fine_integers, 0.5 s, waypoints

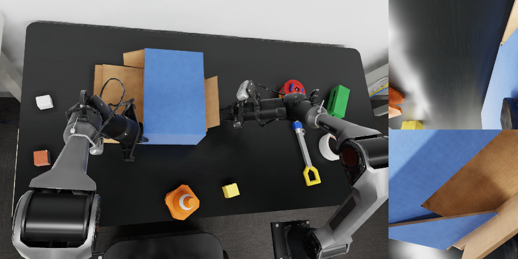R 385 -107 64, 10 80 -59, 66 -49 -56, 0. L 326 120 72, -9 -54 -84, 99 -12 -2, 3. Camera 163 197 850, 22 -27 -94, -12 -96 25
38494,-10713,6388,-21185,-7499,-5151,0,32632,12037,7238,20209,18031,-6239,270

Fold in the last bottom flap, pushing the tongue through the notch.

38213,-9810,6847,-20868,-7631,-4977,0,32797,11236,7418,20452,17649,-6066,0
